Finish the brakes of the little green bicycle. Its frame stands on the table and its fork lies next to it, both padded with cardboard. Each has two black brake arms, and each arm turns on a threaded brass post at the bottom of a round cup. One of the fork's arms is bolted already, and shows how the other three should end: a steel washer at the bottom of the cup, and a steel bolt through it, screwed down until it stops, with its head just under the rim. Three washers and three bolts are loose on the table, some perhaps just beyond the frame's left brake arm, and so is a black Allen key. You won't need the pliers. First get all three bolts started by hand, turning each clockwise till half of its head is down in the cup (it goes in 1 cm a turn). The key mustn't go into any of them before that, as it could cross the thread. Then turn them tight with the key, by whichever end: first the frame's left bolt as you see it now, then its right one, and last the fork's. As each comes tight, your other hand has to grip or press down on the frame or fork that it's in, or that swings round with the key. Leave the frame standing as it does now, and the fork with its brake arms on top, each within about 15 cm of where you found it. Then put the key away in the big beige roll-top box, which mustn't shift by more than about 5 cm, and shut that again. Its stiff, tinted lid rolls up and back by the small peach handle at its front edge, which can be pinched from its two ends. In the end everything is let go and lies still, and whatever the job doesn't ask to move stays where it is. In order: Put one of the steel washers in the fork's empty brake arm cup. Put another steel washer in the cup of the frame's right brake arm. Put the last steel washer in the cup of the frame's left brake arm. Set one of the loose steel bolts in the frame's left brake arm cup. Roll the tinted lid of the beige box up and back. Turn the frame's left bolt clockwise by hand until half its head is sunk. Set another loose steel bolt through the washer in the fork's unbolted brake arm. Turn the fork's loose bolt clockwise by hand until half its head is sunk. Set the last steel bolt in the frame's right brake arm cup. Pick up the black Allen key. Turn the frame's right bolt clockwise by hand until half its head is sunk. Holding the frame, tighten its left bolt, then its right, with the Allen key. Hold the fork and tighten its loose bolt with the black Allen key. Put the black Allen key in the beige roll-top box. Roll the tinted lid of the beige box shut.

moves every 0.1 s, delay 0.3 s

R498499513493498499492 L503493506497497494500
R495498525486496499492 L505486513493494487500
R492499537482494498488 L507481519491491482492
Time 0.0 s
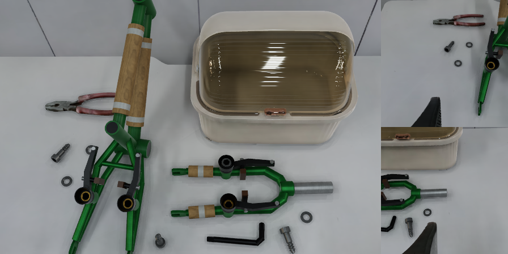C557 R575639283497553585600504501100 L419639288500552585600500500099

R489500542482493498491 L508479523491490480492
R491500532488494498500 L507484518495493486495
R491504531489495498492 L506486519496493487495
R490509534487495497492 L506486522495492486500
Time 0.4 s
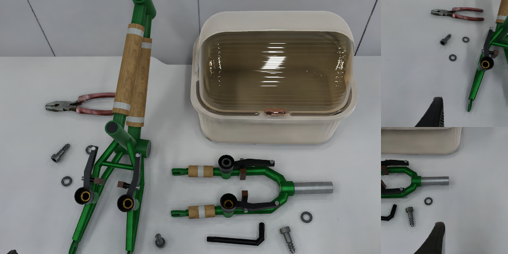C557 R573640290495566575600503504086 L420636291502560580599489506094

R491509532488497497500 L505487521495492487500
R492513533489497496491 L505488523495492487495
R489517533489496496492 L505489525495491487500
R488519533489495496500 L505489525495491487500
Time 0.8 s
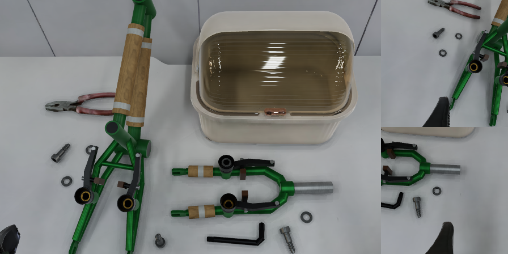C557 R570643300491578562599504510077 L422633297504566575596476516088

R487522532489495496492 L505490526495491487500
R487525531489495496492 L505492527494491488500
R486528530489495496500 L504493528494491489500
R486531528489495496492 L505495529494491488492
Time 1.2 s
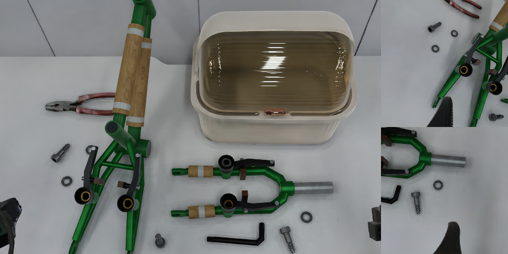C557 R566649310491587549599502514067 L423631304506571570589465528083

R486534525489495496493 L504496529495490488492
R486534523490495496500 L505497530495490488500
R486536521490495496493 L503499531495490488500
R486537519490495496493 L503500531494489488500
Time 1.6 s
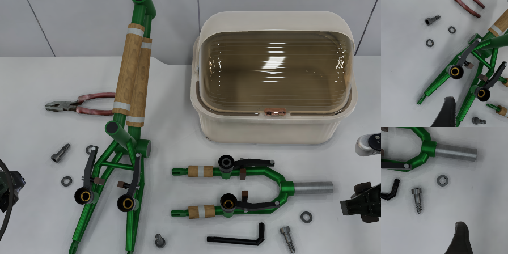C557 R562660319492594534598502518056 L425630311508576565582458539078

R486537517490495497500 L503501531494490489500
R487539514491495497494 L502503531494489489492
R487541511491494496494 L502504532494489489492
R486541509491494496500 L502505532494488489500
